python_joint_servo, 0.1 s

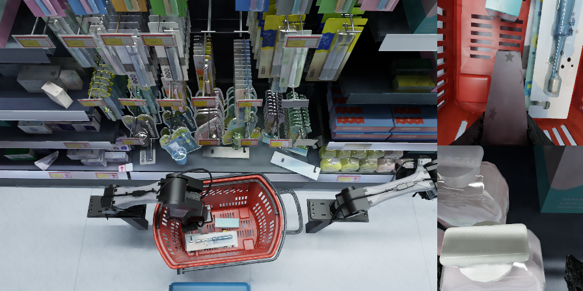R joints -75 161 85 5 -53 -67, 242 -791 231, 81 2 -58, 2 -100 -2, 91. L joints -91 150 38 34 1 -14, -14 139 186, -4 -20 -98, -97 -21 8, 25. Camera -254 -5 1607, 39 3 -92, 2 -100 -2
right.servo_j([-1.313, 2.818, 1.486, 0.079, -0.924, -1.164])
right.gripper.move(0.091)
left.servo_j([-1.595, 2.624, 0.665, 0.596, 0.014, -0.241])
left.gripper.move(0.025)

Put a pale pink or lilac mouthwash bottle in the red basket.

right.servo_j([-1.297, 2.879, 1.542, 0.120, -0.914, -1.123])
left.servo_j([-1.604, 2.806, 0.751, 0.728, -0.049, -0.174])
left.gripper.move(0.020)
